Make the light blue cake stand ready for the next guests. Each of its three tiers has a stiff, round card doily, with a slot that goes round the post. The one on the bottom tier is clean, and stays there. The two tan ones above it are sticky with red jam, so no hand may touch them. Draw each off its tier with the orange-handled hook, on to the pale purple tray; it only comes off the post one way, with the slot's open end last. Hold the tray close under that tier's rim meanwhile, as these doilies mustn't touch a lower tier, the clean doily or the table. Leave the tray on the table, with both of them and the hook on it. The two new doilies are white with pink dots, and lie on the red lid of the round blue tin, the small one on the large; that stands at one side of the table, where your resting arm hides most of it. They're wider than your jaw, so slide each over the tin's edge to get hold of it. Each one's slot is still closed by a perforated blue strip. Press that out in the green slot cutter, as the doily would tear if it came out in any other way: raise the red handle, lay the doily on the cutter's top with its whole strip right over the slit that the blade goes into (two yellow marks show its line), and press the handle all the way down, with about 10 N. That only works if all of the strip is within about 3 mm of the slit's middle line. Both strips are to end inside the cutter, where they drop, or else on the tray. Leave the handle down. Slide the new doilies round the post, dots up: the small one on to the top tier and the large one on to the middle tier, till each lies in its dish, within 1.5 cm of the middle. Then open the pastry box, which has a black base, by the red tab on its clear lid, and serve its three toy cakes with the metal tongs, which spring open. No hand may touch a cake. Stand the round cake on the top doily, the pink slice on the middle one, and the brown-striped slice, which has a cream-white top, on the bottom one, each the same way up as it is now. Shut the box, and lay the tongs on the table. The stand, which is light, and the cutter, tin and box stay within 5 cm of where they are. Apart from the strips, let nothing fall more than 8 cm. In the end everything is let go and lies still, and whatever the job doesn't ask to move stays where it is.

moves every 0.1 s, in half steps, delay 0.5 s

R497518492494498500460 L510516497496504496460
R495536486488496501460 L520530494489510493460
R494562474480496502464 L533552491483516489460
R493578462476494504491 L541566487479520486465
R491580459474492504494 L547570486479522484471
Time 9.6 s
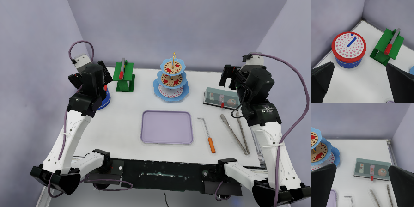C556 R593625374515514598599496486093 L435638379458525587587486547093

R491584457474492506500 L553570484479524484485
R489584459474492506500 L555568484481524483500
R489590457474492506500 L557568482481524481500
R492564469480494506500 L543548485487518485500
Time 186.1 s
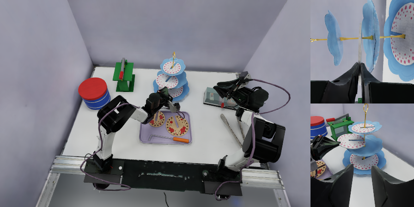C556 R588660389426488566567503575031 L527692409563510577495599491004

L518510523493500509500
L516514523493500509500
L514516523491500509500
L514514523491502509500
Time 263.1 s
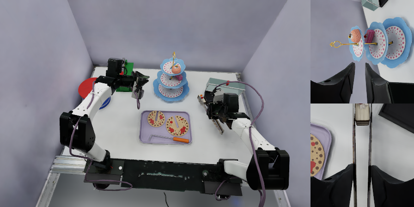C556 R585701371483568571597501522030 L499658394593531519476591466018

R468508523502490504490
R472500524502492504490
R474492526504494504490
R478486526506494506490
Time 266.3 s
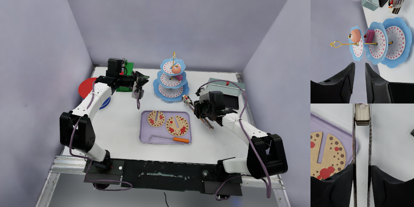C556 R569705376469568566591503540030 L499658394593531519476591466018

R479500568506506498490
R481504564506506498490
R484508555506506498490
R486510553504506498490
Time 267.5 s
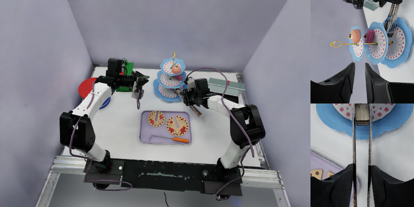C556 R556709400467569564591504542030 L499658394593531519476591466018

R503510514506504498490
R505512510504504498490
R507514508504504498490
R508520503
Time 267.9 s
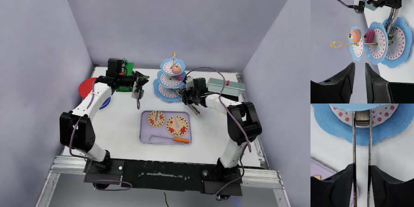C556 R555711403467569564591504542030 L499658394593531519476591466018

R508524501500504496490
R508524499
R510526497498504496490
R510520497500504496490
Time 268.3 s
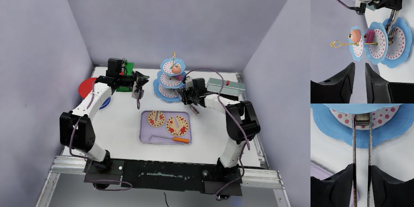C556 R555712404466568565591504542030 L499658394593531519476591466018

R510516497
R510514497
R510516497
R510518495
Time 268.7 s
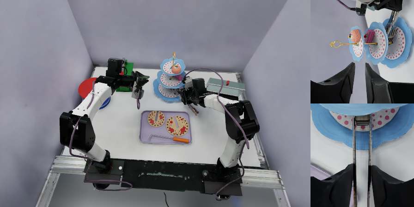C556 R554713404466568565591504542030 L499658394593531519476591466018

R508516493
R506514494
R504506496
hold
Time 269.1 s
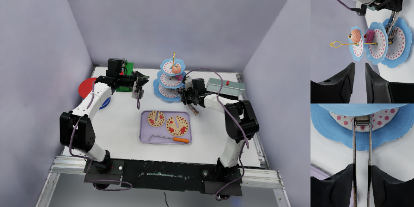C556 R555713405467567566591503542030 L499658394593531519476591466018

hold
hold
hold
R500498500500500500514
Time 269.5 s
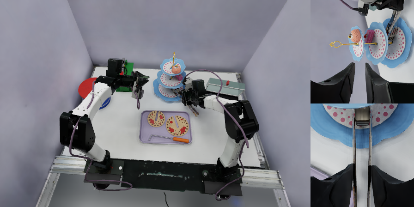C556 R556715404469568566591503541030 L499658394593531519476591466018

R498498500500500500509
R498498500500500500507
hold
hold
hold
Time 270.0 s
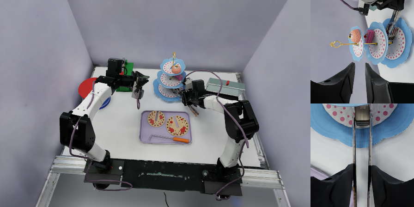C556 R556715404469568566591502541031 L499658394593531519476591466018

R500500500500500500507
hold
R502484500
R502468498
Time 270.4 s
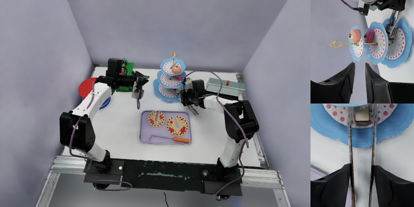C556 R556715404469568566591502541041 L499658394593531519476591466018

R507460485498500500500
R512450473496500500500
R517438463
R523434454
R529448440
R538466423
R543484410494498498500
R547490406494496498500
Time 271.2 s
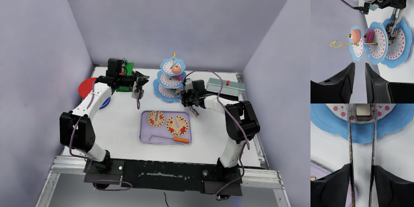C556 R556712401469570564591503541041 L499658394593531519476591466018

R540492419494496500500
R538492421496494500500
R538492417496492498500
R534498421496490498500
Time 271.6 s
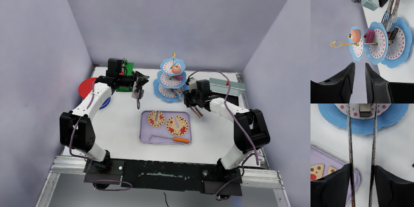C556 R559705394469568566591502540041 L499658394593531519476591466018

R542496423500490500500
R551496428502490500500
R544502440500490500500
R552504450504492500500
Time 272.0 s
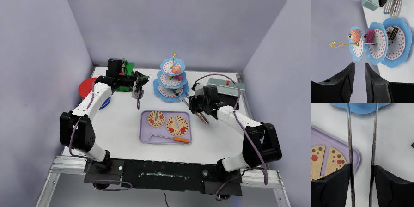C556 R565703381469568566592503539041 L499658394593531519476591466018

R561508459506492502500
R565514461506492502500
R573510464510494503500
R568508467512492503500
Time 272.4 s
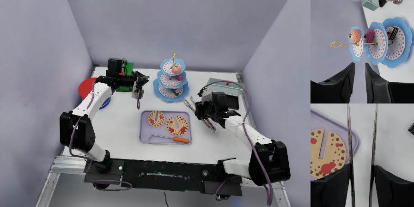C556 R572701372469567568592503539041 L499658394593531519476591466018

R565512465512492503500
R570510468514494503500
R566508471514492503500
R566506473516492503500
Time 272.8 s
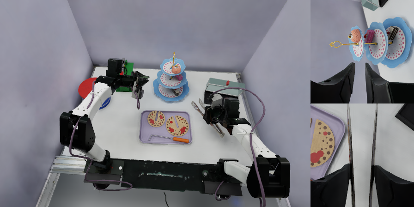C556 R586702366472563572594502535041 L499658394593531519476591466018

R538502479512488501500
R536506479512490501500
R540510479510490503500
R558514473512496505500
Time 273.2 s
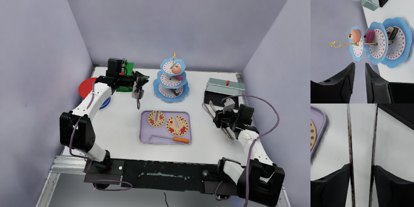C556 R600704362476559577596501529041 L499658394593531519476591466018

R548512478510496505500
R543506483512496503500
R545502488514496501500
R565502485514502501500
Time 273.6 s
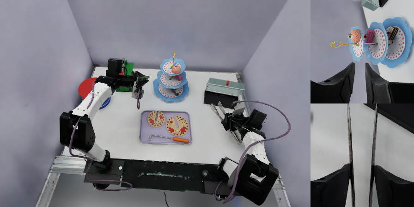C556 R609703359479555581596498527041 L499658394593531519476591466018

R555498490514500499500
R552504502516500497500
R553506512517500493500
R541502515516498495500
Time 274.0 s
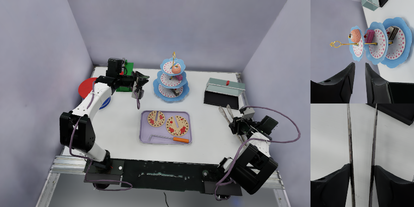C556 R620707355483554583598499520041 L499658394593531519476591466018

R525516514514498495500
R507522515512494497500
R495532514510494499500
R482536505505494508500
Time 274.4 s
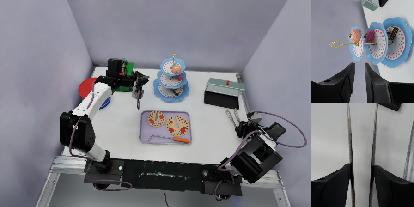C556 R630711352489553584599500513041 L499658394593531519476591466018

R478528502505494508500
R478518502503494510500
R478518500503494510500
R476516500501494512500
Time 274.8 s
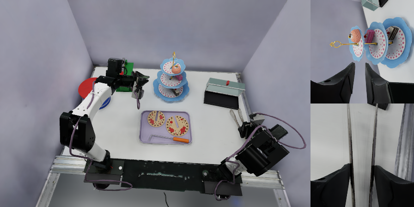C556 R636716353493551586599497510041 L499658394593531519476591466018

R474518498501494512500
R474518496501494512500
R474520496501494512500
R476518496501494512500
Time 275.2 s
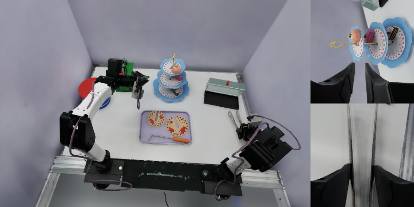C556 R635720353492551586599497511041 L499658394593531519476591466018

R478510498503494510500
R480506498503494510500
R480502498503494508500
R478502498503494510500
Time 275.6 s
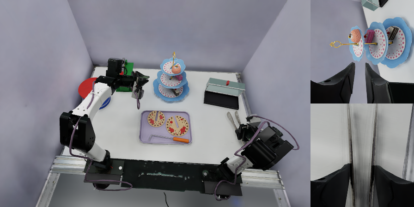C556 R635722353492551586599498511041 L499658394593531519476591466018

R478502498503494510500
R480502498503494510500
R482504497503496508500
R486504497500496506500
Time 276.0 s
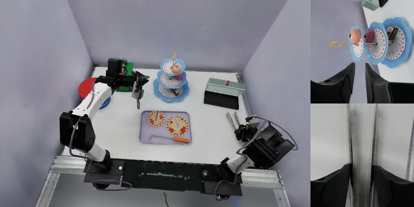C556 R634723353491552585599499511041 L499658394593531519476591466018

R492504497
hold
hold
hold
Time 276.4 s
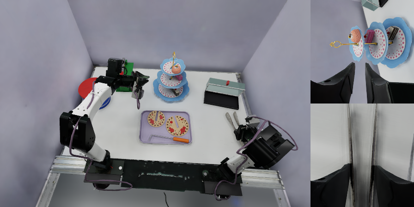C556 R633723353489550586599501512041 L499658394593531519476591466018

R504500500
R504500500
R504500500
R504500500
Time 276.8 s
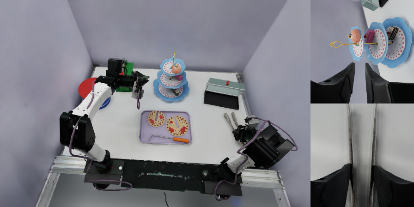C556 R631724353486549586599503514041 L499658394593531519476591466018

R504500500
R504500500
R504500500
R504500500498502500540
R504500500498502500540
R506500500500502500540
R508498501500502498513
R508496503502502496509
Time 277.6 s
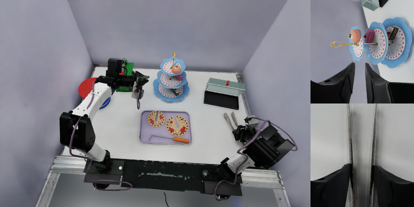C556 R631724353486549586599503514041 L499658394593531519476591466018

R506496504
R506498502
R506498502
R506498502
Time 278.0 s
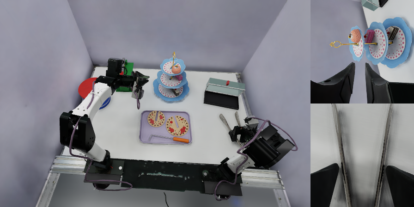C556 R631724353485550585599505514088 L499658394593531519476591466018

R504498502
hold
hold
hold
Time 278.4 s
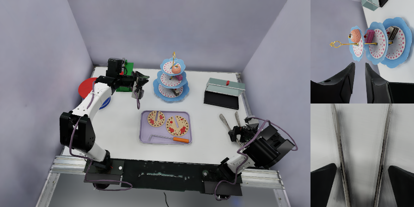C556 R631724353486550585599504514092 L499658394593531519476591466018

hold
R498492498
R498482496
R498458494
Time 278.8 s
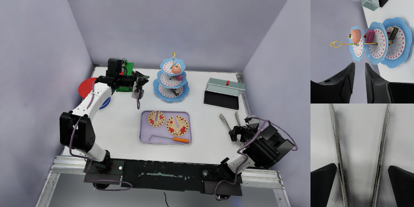C556 R632724353487550586599502514092 L499658394593531519476591466018

R499436492
R506428504490514507500
R505436516481526514500
R497458538477532518500
R489472559477534518500
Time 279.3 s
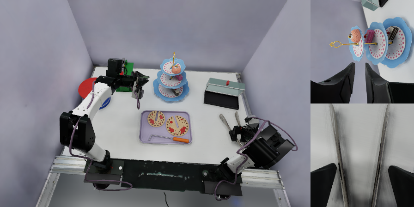C556 R632723353487550586599502514092 L499658394593531519476591466018

R491478569481536514500
R502482554485532509500
R507480560486530505500
R503478568486526503500
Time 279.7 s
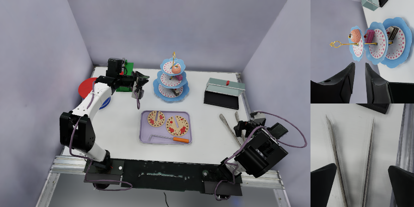C556 R635711355494551586600500508092 L499658394593531519476591466018

R492474581484522501500
R488472583482522501500
R490476579480524504500
R490480575478526504500
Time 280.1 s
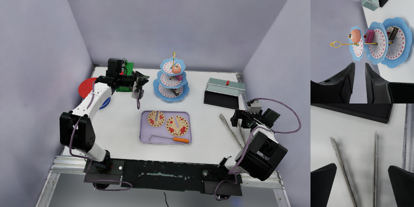C556 R632707365499558581600505497092 L499658394593531519476591466018

R487482571478524504500
R485480569478524502500
R485478569478522502500
R489488545482518501500
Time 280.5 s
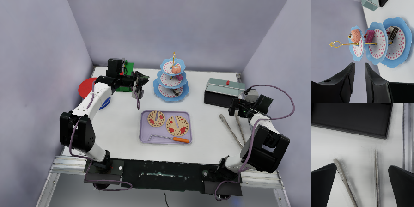C556 R630702379505562578599504490092 L499658394593531519476591466018

R489490545484516501500
R489492545484514501500
R487482567486512501500
R486484557490510499500
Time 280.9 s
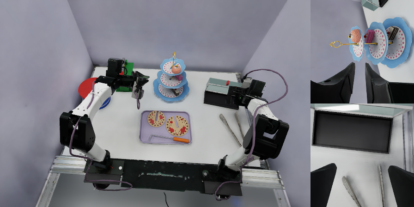C556 R628697395511569572598504481092 L499658394593531519476591466018

R490490555492508499500
R494496557492506499500
R499494570494504500500
R501500570496502500500
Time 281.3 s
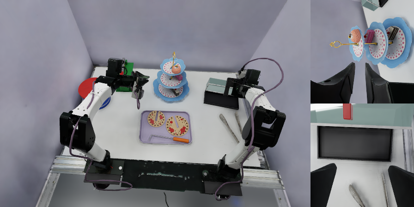C556 R627694403514572568597503476092 L499658394593531519476591466018

R500504554498500500500
R501506540
R499504534
R498500532500500498500
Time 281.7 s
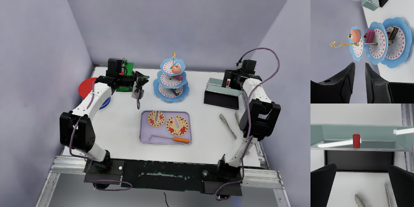C556 R626691415516573567597503474092 L499658394593531519476591466018

R496500524
R493502519
R493502519
R494500521500500498500
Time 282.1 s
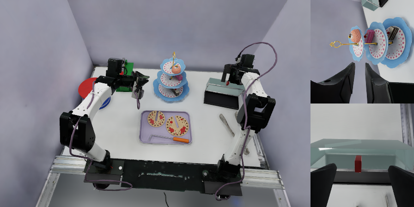C556 R628691425516573567597503474092 L499658394593531519476591466018

R496502520
R493502519
R493502515
R493502509
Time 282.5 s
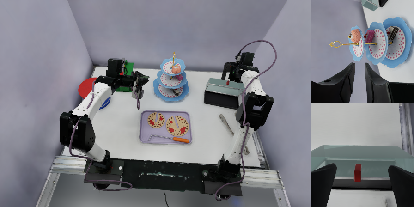C556 R629691428516572568597503474092 L499658394593531519476591466018

R490502503
R490502503
R490500503
R490500503
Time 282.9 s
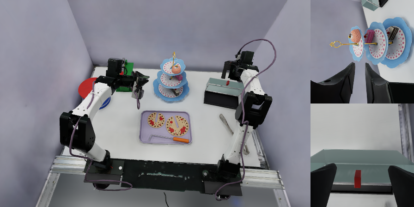C556 R630691431516571568597503474092 L499658394593531519476591466018

R492500503
R494502502
hold
hold
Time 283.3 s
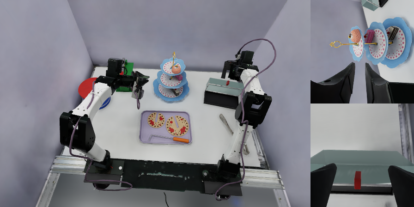C556 R630691431516572568597503474092 L499658394593531519476591466018

hold
hold
hold
R505508516
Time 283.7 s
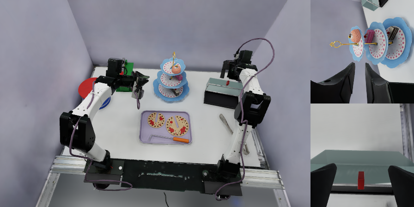C556 R628691432516572568597502475092 L499658394593531519476591466018

R508520529502498500500
R511526541504498500500
R511534543506498500500
R508526529510500497500
R505512516516500497500
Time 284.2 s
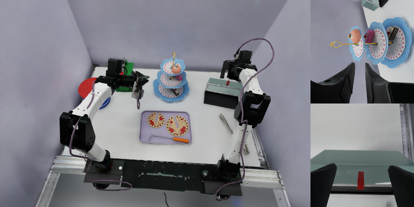C556 R628692432516572567597502474092 L499658394593531519476591466018

R500494494520500494500
R494482472520498494500
R488472451518500497500
R486476443514500497500
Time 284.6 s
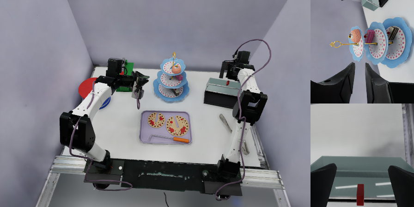C556 R629697436516573567597502474092 L499658394593531519476591466018

R488484443514500497500
R488492443514500497500
R488498443514500497500
R488502443514498497500
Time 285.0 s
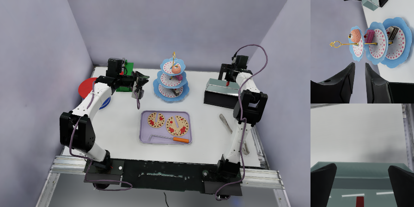C556 R629700436518567572597502474092 L499658394593531519476591466018

R488508445514498497500
R488510447516498497500
R488514449516500497500
R490514451518500497500
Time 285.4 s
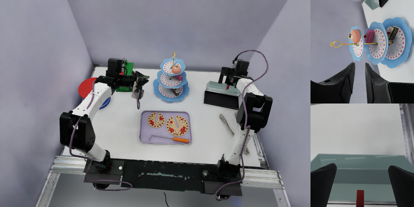C556 R627698427519561577597502475092 L499658394593531519476591466018

R490516455520500496500
R490518455520498496500
R491522459516498497500
R493522464512500497500
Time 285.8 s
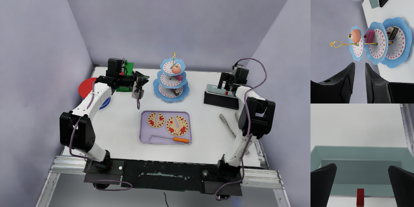C556 R625701419520557580597502475092 L499658394593531519476591466018

R496518472510500497500
R498512478510500497500
R496520474502500500500
R494528468494498502500
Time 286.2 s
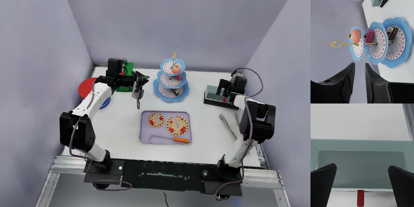C556 R623707412521552583597502475092 L499658394593531519476591466018

R494504468494498502500
R493478466
R493462462494500502500
R495444464
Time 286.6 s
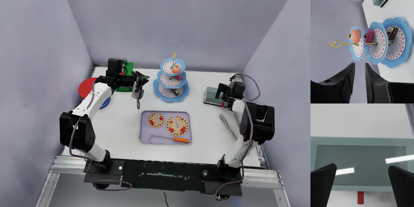C556 R623709410521548585597502475092 L499658394593531519476591466018

R490448451486500503500
R487462437474500506500
R484456427465500509500
R484444423463498509500
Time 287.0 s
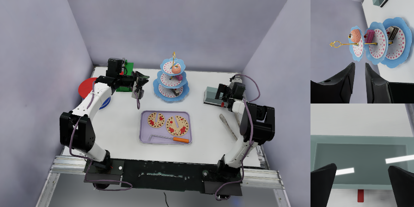C556 R622708409521550584597502475092 L499658394593531519476591466018

R487414435471498508500
R490390445478498506500
R493400460488500503500
R496420468492500503500
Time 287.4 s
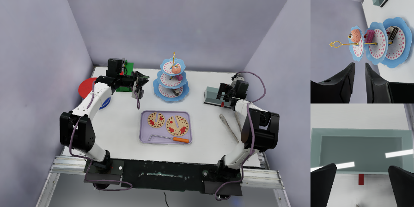C556 R621701402520558579597502475092 L499658394593531519476591466018

R498462470492500503500
R498488474492500503500
R498496480
R501494486
